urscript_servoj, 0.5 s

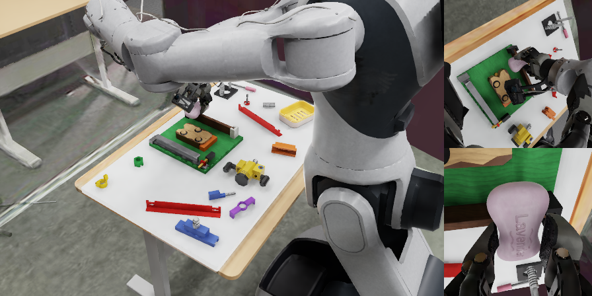R joints -20 -81 3 -45 -54 -39 54, 527 -101 65, 17 -1 -99, 99 -3 17, 45. L joints 3 -68 -8 -51 -21 -4 -52, 613 41 313, 27 -64 -72, -42 -75 51, 108. Camera -219 846 883, 43 -64 -64, -83 -56 0
servoj([-0.3527, -1.4063, 0.0589, -0.7875, -0.9372, -0.6827, 0.9483]) # right
rq_move(160) # right
servoj([0.0601, -1.1880, -0.1379, -0.8911, -0.3601, -0.0785, -0.9098]) # left
rq_move(26) # left

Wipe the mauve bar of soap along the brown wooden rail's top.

servoj([-0.3342, -1.4667, 0.0482, -0.6623, -0.9631, -0.7272, 0.8855]) # right
rq_move(254) # right
rq_move(24) # left
